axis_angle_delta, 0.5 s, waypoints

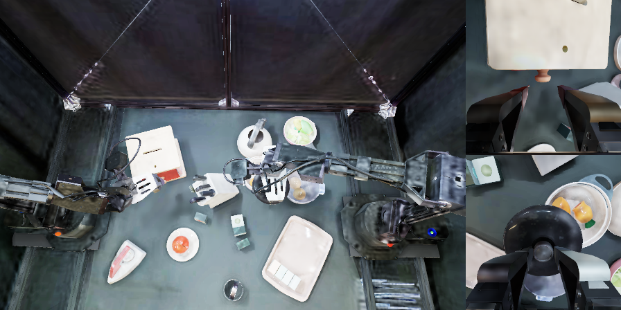R 100 -132 123, 1 -1 -100, 100 4 1, 26. L 94 215 89, 46 -31 -83, 28 -84 47, 36. Camera -140 -26 922, 38 1 -93, 3 -100 0

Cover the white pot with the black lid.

right position: 4.7 2.2 -0.9; rotation: 0.85 0.25 -0.46 1.1; gripper: 1.2
left position: 0.0 0.0 0.0; gripper: 3.7
